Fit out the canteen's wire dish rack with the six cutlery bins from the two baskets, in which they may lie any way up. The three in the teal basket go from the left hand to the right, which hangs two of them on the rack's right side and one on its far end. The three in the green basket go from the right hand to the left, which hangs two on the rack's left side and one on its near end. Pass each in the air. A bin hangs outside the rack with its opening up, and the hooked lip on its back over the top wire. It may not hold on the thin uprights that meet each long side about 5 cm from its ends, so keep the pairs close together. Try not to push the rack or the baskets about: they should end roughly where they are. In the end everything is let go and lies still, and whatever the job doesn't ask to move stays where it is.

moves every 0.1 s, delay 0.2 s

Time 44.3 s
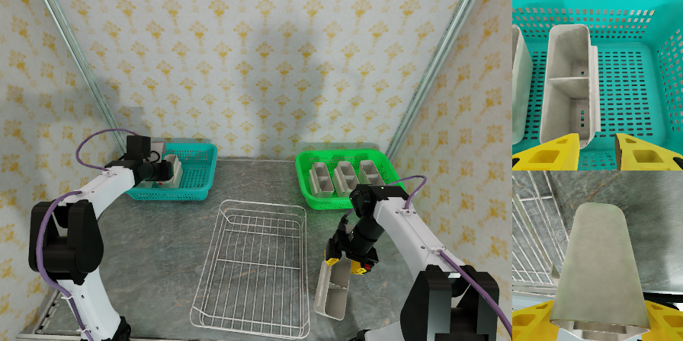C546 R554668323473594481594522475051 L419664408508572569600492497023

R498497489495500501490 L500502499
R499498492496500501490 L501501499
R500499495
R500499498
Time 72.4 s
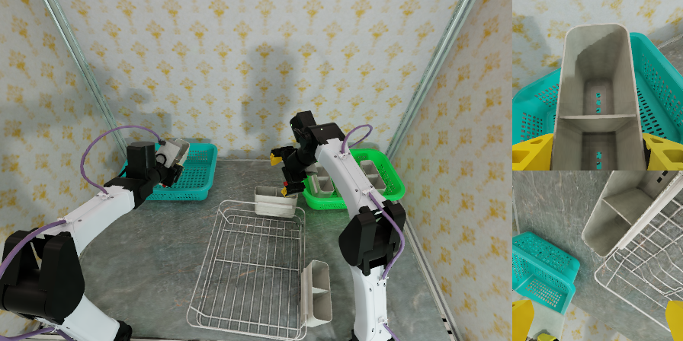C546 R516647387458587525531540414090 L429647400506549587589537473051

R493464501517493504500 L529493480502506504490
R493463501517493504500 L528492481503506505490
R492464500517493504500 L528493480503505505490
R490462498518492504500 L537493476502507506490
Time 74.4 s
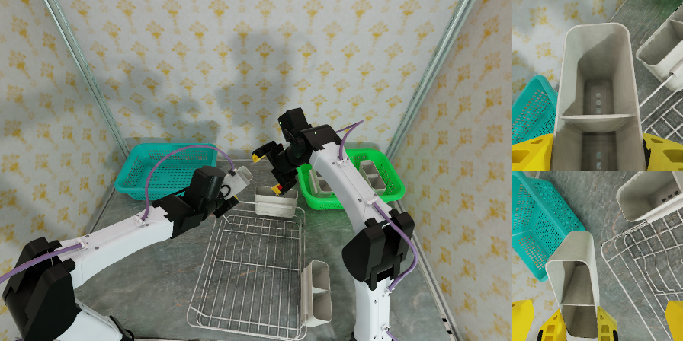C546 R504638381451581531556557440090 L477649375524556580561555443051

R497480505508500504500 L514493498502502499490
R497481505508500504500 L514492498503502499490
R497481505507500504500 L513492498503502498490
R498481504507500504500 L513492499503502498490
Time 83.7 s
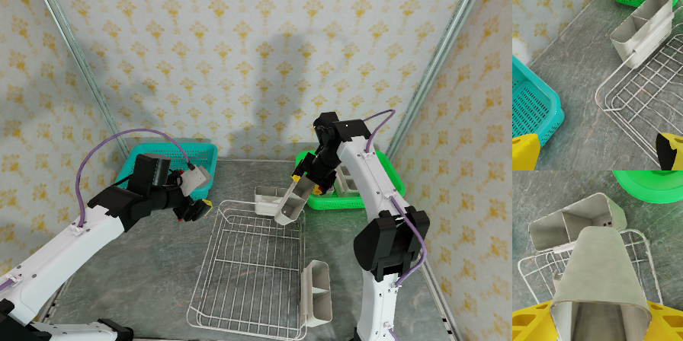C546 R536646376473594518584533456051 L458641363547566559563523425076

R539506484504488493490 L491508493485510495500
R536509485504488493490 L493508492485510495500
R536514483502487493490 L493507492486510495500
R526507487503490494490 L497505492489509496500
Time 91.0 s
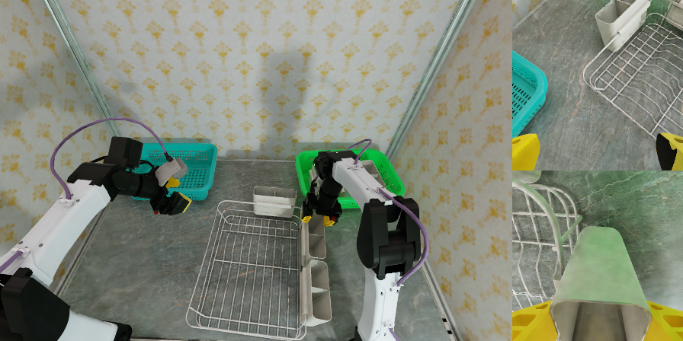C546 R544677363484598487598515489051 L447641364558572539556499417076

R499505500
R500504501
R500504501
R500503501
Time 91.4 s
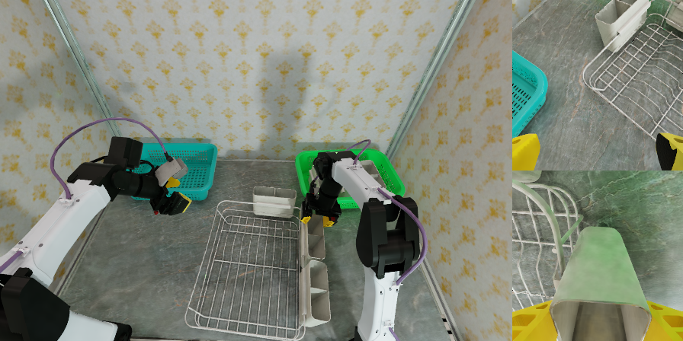C546 R544677362483597486598516489051 L447641364558572539556499417076

R500503501500500499528
R500503501500500499528
R500503501500500499524
R502499502
R503497501
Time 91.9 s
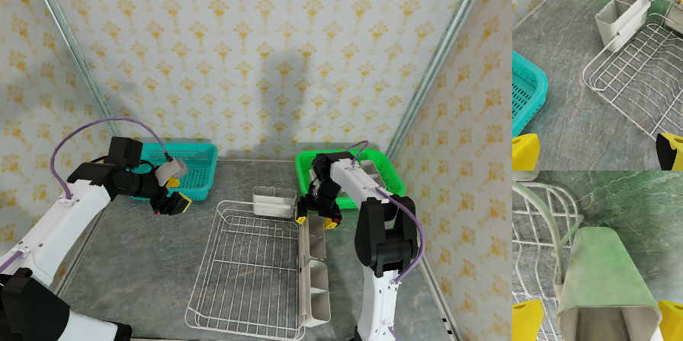C546 R543679362483597484598515489077 L447641364558572539556499417076

R503497501
R505489501504501500500
R506481501506502500500
R507469502510502501500
R508457502514502501500
R510454508518502501500
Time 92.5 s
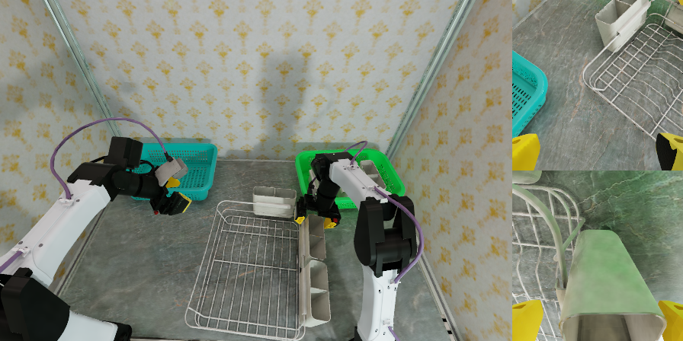C546 R543679363483597485598516490077 L447641364558572539556499417076

R511459514521502500500
R513467520523501499500
R515472525525501498500
R518477530527501497500
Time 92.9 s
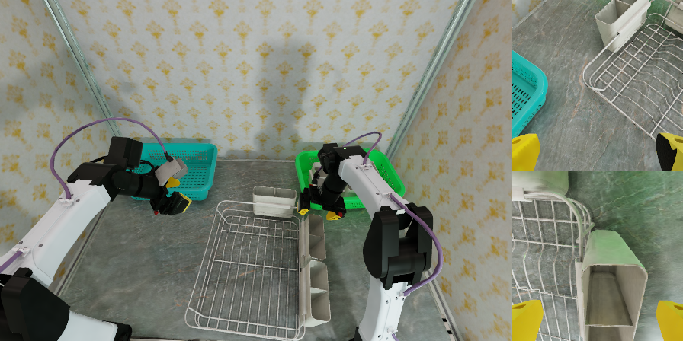C546 R544667365481598501598519491077 L447641364558572539556499417076

R520480536529501496500
R520483541531500495491
R520483545533499494491
R519481547534499494494
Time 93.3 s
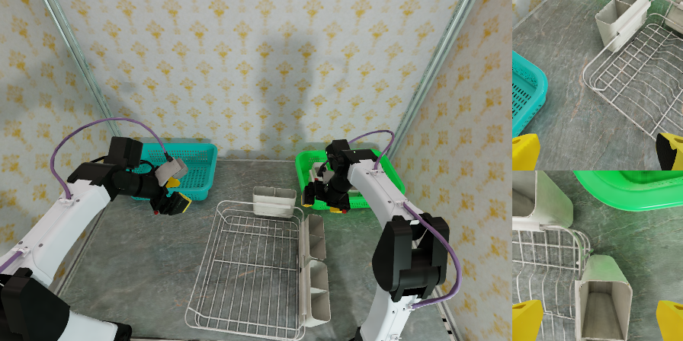C546 R547664370481596519598521492076 L447641364558572539556499417076

R519478549535499494500
R519475550536500495500
R519472550537500495500
R519470550538500495500
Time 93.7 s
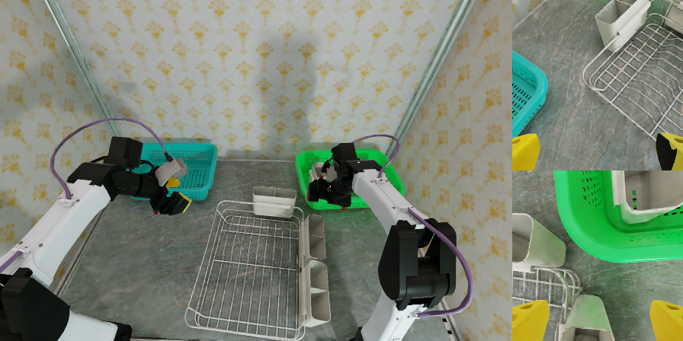C546 R551666379484590540598519496069 L447641364558572539556499417076

R519467551539499495500
R515466541532500495500
R514465539530500495500
R512466536528500496500
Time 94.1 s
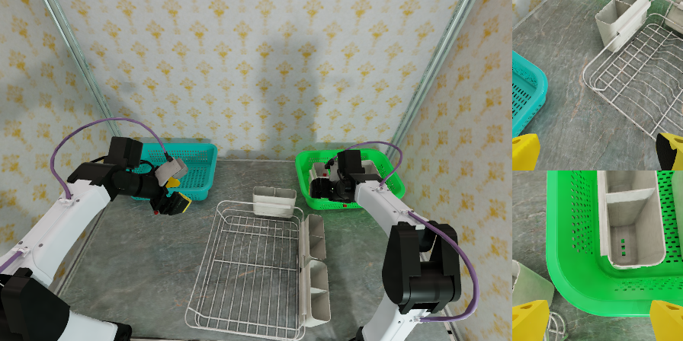C546 R556668388486579559598518500069 L447641364558572539556499417076

R513472532526500496500
R513479526521500496500
R511483522517501496500
R509487519514501496500
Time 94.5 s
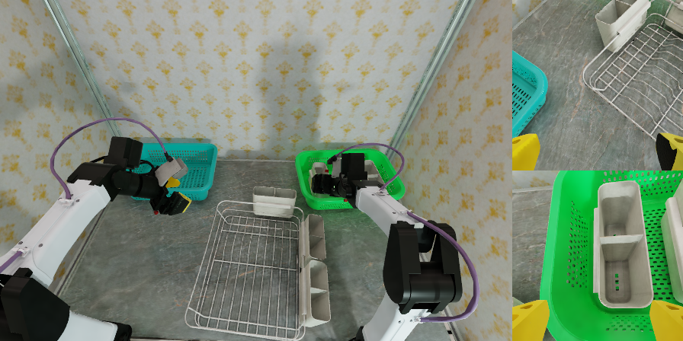C546 R558666395487568572599516503069 L447641364558572539556500417076

R509492516511501496500
R510497515509501496500
R510500514508501496500
R510499513508501496500
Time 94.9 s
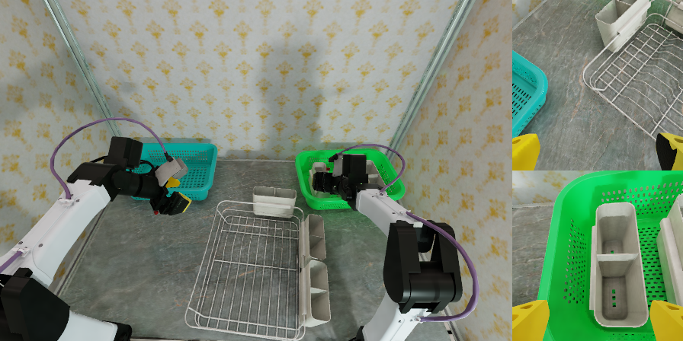C546 R559665398487563577599515504069 L447641364558572539556500417076

R509496511507501496500
R508493510507501496500
R508491510507501496500
R508491509507501496500
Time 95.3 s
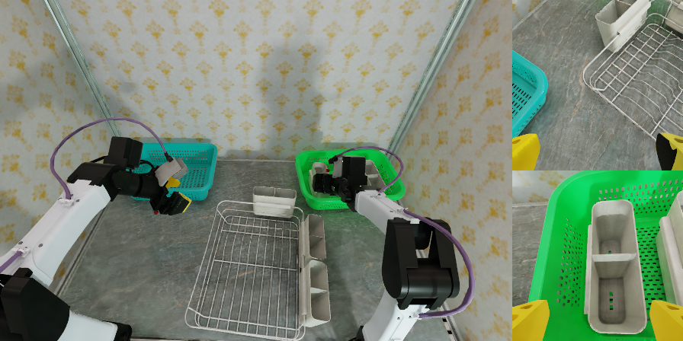C546 R559667399488562577599514504069 L447641364558572539556500417076

R508492509507501497500
R507493508506501497500
R505495506504501498500
R503497504502501498500
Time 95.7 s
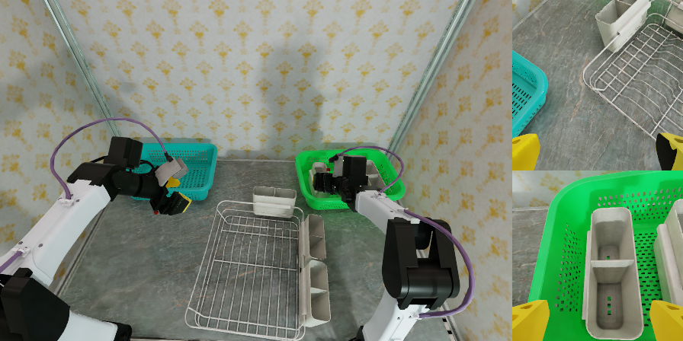C546 R560666400488560579599513505069 L447641364558572539556500417076

R502499502
hold
hold
hold
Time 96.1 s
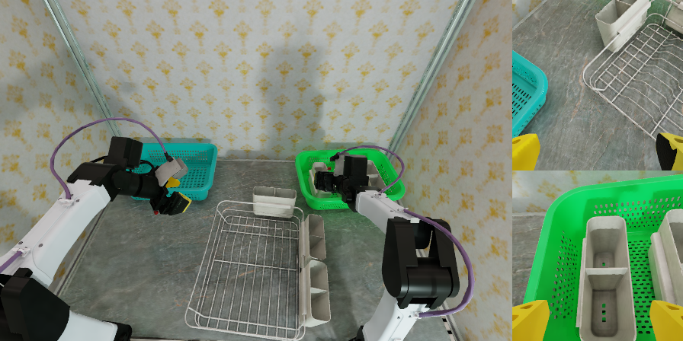C546 R561665401490558581599511505069 L447641364558572539556500417076

hold
R500505505
R500511509498500501500
R500518515497500501500
R500516518497500501500
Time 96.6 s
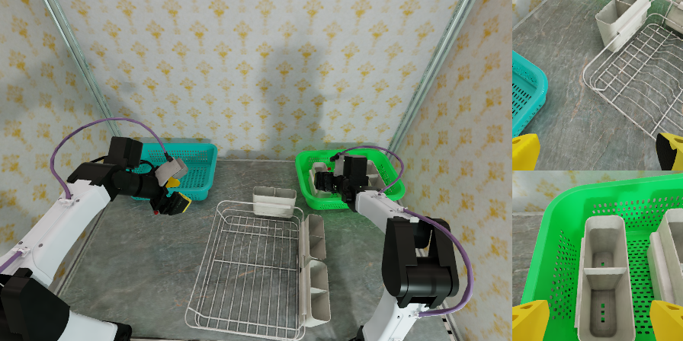C546 R561667402490559580599511504069 L447641364558572539556500417076

R500507518
R499502515500500501500
R498500513
R498500512
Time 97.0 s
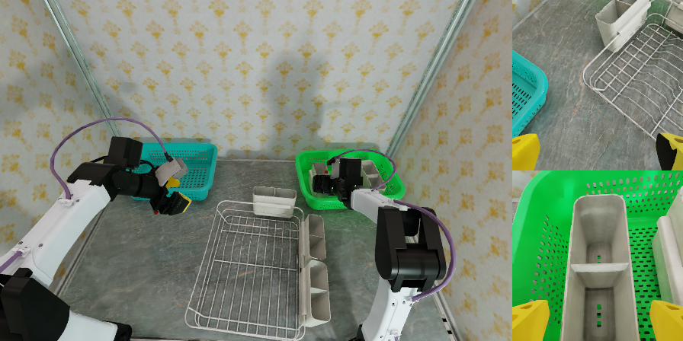C546 R562675405490563577599511504069 L447641364558572539556500417076

R498501510500500501500
R498498509
R498497509
R497498508
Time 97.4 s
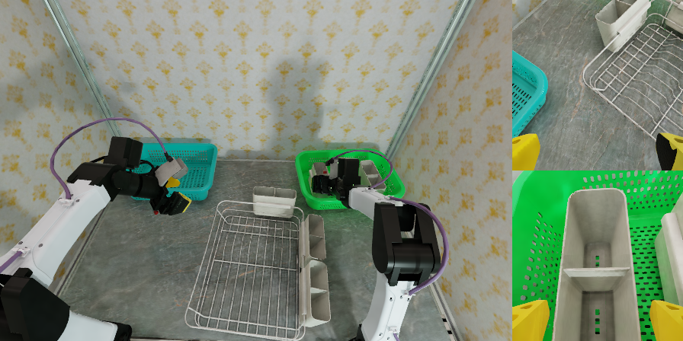C546 R562678407490564576599511503069 L447641364558572539556500417076

R497501508500500501500
R497499508
R497495507
R497493505
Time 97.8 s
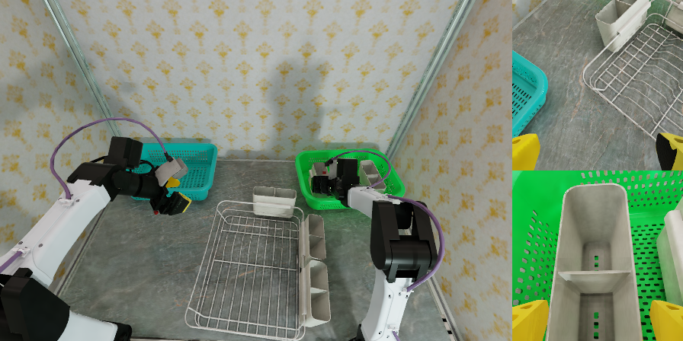C546 R562680408490565575599511503069 L447641364558572539556500417076

R498492505
R498492505
R497492505
R497494504
R499497502
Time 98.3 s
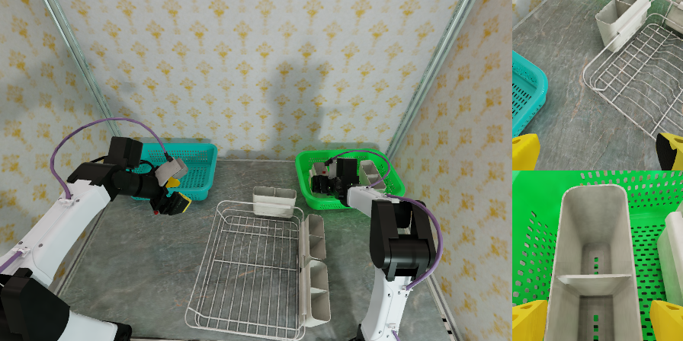C546 R562680409490565576599511503069 L447641364558572539556500417076

hold
hold
R499502499
R499502499
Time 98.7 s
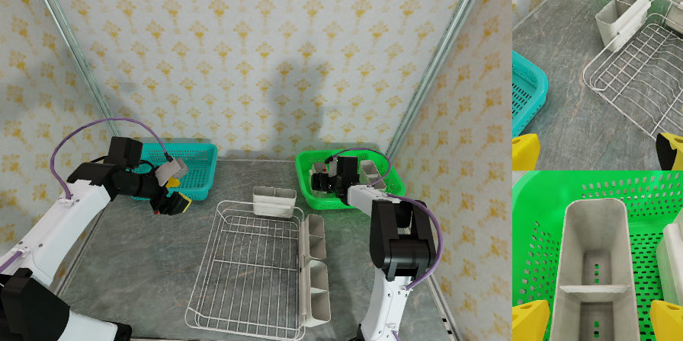C546 R562679410490564576599511503069 L447641364558572539556500417076

R499502499
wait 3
R500501499499499500460
R500501499499499500460
R500501499499499500460
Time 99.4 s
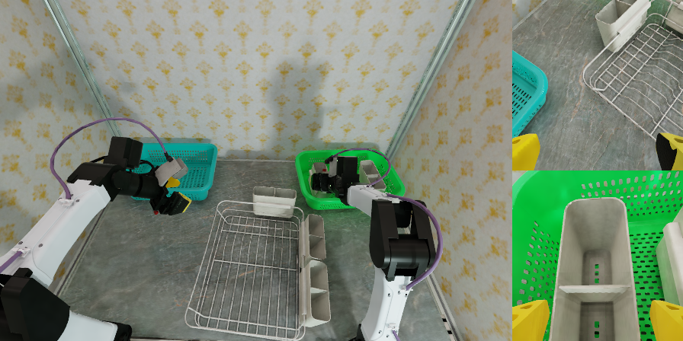C546 R562679410490564576599511503060 L447641364558572539556500417076

R500501499499500499460
R500501499499500499460
R500495498500500499490
R500490498502500500490
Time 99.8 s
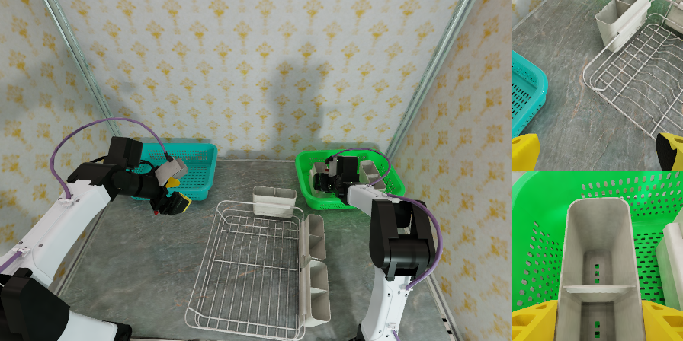C546 R562679410490564576599511503051 L447641364558572539556500417076

R500480497504499500490
R500469496506499500490
R500454496510500500490 L500501500499500500514
R500440495513500500490 L500500500500500500514
R500443497513500500490 L500500500500500500507
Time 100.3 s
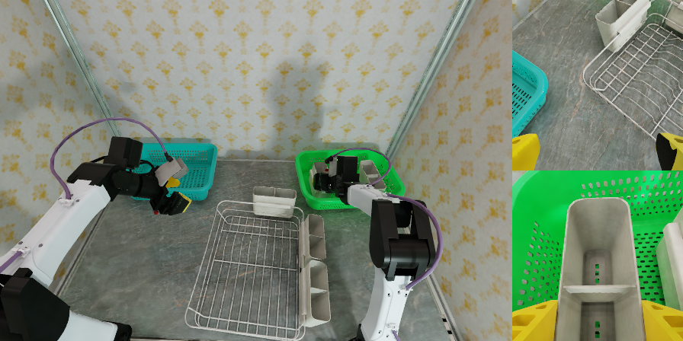C546 R562678410490564576599511503051 L447641364558572539556500417080

R501441495514500500490 L506496505499497499500
R501443494513500500490 L512492510499495498500
R501438492514500500490 L517487515499492497500
R500431491516500499490 L527481518497491495500
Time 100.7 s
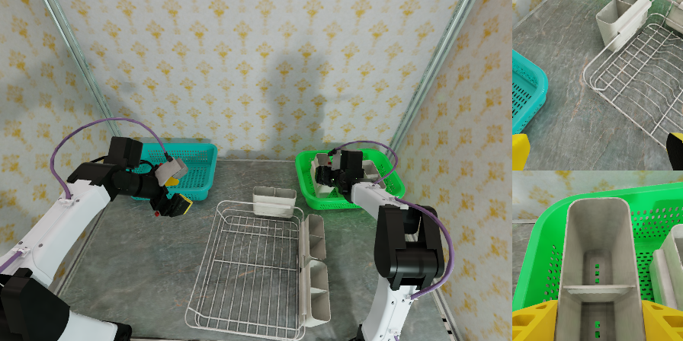C546 R562667410490558581599511504051 L447641364557572539557499418090

R501428490517500498490 L532479522496489494500
R501428489518501498490 L535481523493488493500
R501442491515500498490 L525490519493489495500
R498446483515500495490 L525491517492488495500
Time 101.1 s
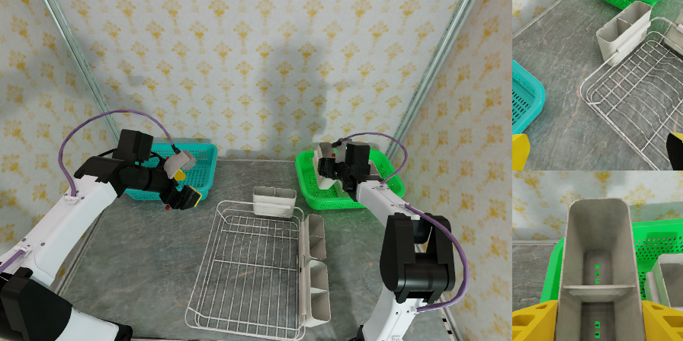C546 R562653409491549587599510505051 L455636366557571541562495422090

R494448476516500491490 L527491516490487494500
R491444468519500488490 L535488516489487493500
R491450474518500490490 L527493512490489495500
R491454472518500489490 L526496510489488495500
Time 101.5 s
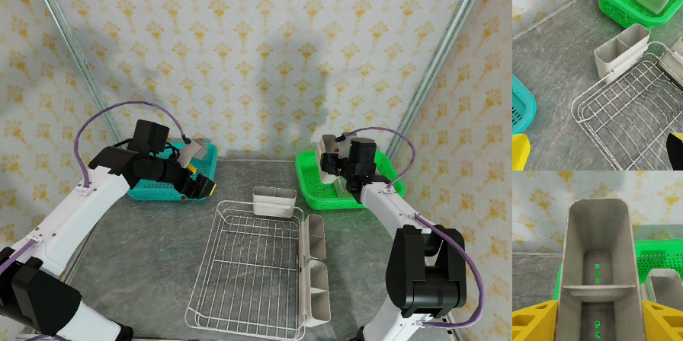C546 R561643404492543590600506506051 L464631370557570543569487428090

R491459468518501487490 L526496510489487495500
R488462460518500485490 L533492512489486494500
R491461469517500488490 L527496510491488495500
R491460469519501488490 L525498508490487495500
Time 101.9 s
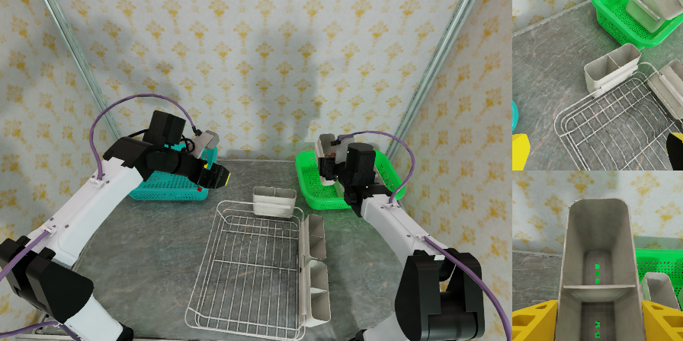C546 R556638395495537593600495508051 L473627372558570543574478436090

R490463467519503488490 L525500507489486495500
R485469459519503486490 L531497508489485494500
R491468470518502490490 L524501506491489495500
R492469472519504490490 L523503503491488495500
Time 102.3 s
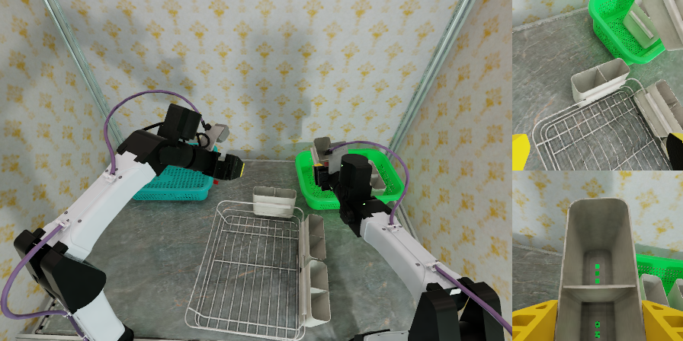C546 R550634385496531595598483509051 L482623373558569544578470446090

R489473471520505489490 L523503503491486495500
R483478465520505488490 L529500503491485493500
R478482467520506488490 L532499502492485492500
R482484472522508489490 L530500501492484491500
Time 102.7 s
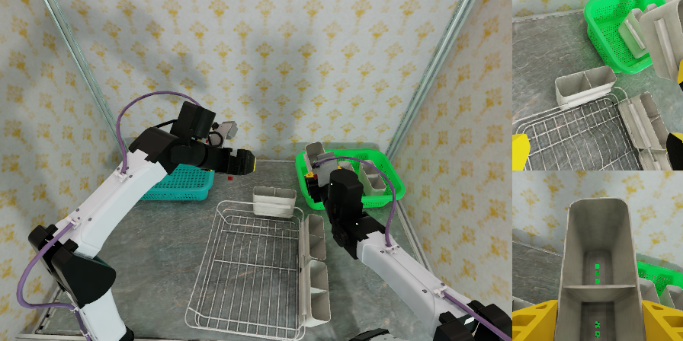C546 R543634376498523597595470509051 L489621372558568545581461456090

R482488474522510490490 L529499502493484490500
R493486481518509495490 L522500505495487492500
R494490487517510497490 L523501507496487493500
R494494490515510498490 L523502509496488493500
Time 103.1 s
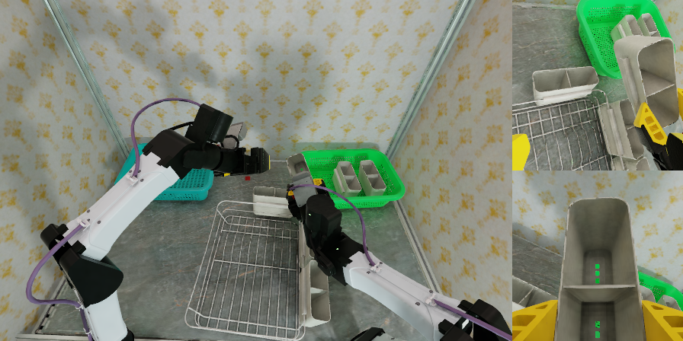C546 R531637368500513599589455506051 L497620368557568546582452469090

R490501490513509498490 L526503507497488493500
R489501489512507498490 L524504506497490494500
R500491491511507501490 L518502508499492495500
R503489492510506502490 L516505510499494497500
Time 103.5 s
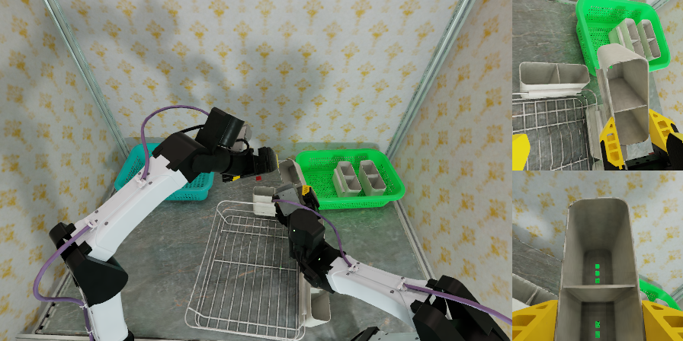C546 R525641366505505600585448498051 L502621367556568547582446479090

R503491493508504503490 L516506511499495497500
R499497493507503502490 L517508510499496498500
R498501493505502501490 L517508508499497499500
R499500493505502501490 L517507508
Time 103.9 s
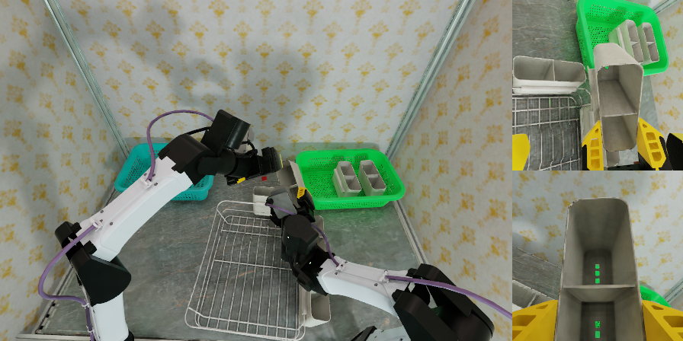C546 R523641365509500600584447493051 L504622367556568547581444485090

R500498493505502501490 L516506507500498499500
R500499493505501501490 L515507507
R499500493504501501490 L515508507499498499500
R501498493504501501490 L513506507
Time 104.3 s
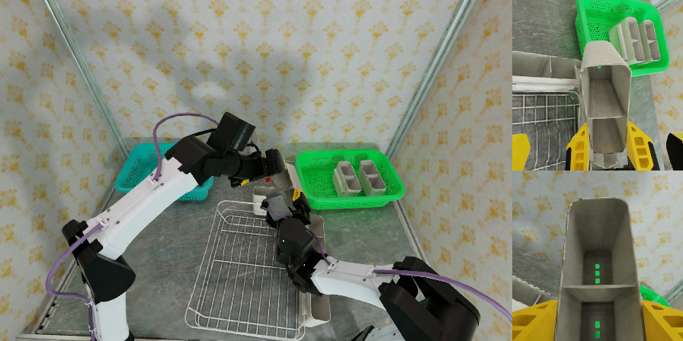C546 R520644365509498600583445492051 L506624367556569546581443487090

R503496493504501502490 L512504507
R505494494504501502490 L511503506
R505495494503501502490 L511503506
R505496494503501502490 L511504506
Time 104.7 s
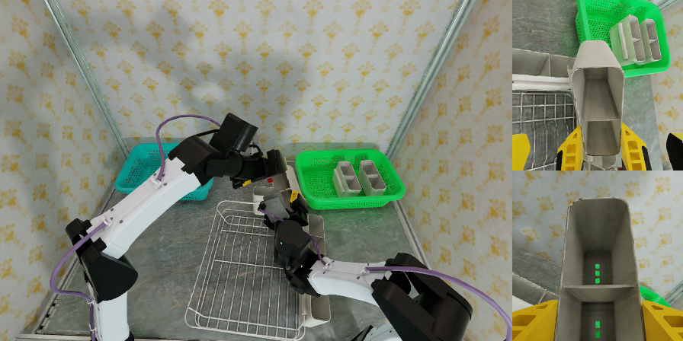C546 R519645365509498600583445491051 L507624367556569546581443488090

R505496494503501502490 L511504506
R504495495503501502490 L509504505
R503494496502501502490 L505502505
R502494498 L501498504
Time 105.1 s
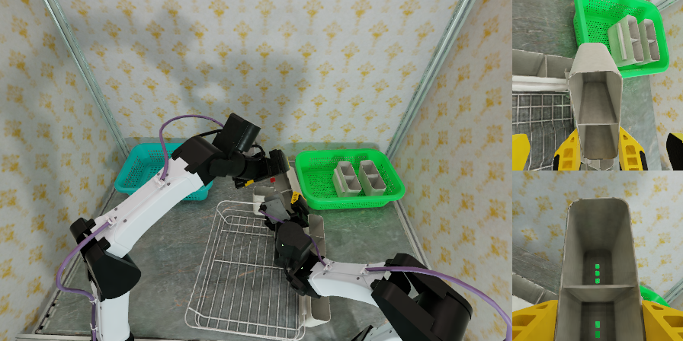C546 R520645364509497600583445490051 L509625367556570546581443488090

R502496498 L500496503
R501496499 L500497502
R501496499 L500497501
R500496499
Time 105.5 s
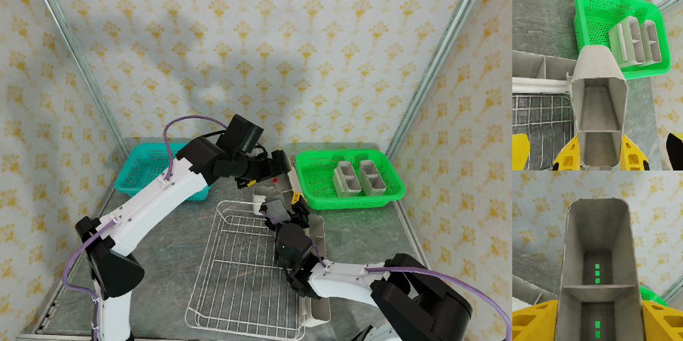C546 R520644364510496599583445489051 L510626368555569546581443489090

R500497499
L499502500
L499503500
L499502499
